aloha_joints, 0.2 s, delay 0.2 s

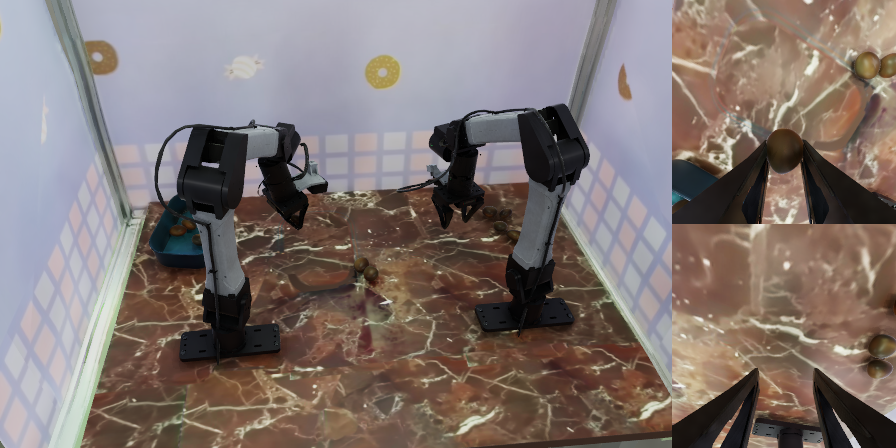R joints 19 93 63 -61 0 3, 256 -222 79, -2 0 -100, 28 -96 0, 56. L joints -24 91 65 -53 9 38, 277 159 99, 10 -22 -97, -89 -45 2, 35. Camera -772 191 944, 77 -10 -63, -12 -99 0
[-0.412, 1.586, 1.130, -0.932, 0.164, 0.671, 0.36, 0.333, 1.619, 1.102, -1.073, -0.001, 0.045, 0.57]

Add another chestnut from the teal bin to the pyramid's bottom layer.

[-0.662, 1.502, 1.026, -0.842, 0.108, 0.387, 0.30, 0.090, 1.566, 1.064, -1.083, -0.004, -0.167, 0.58]
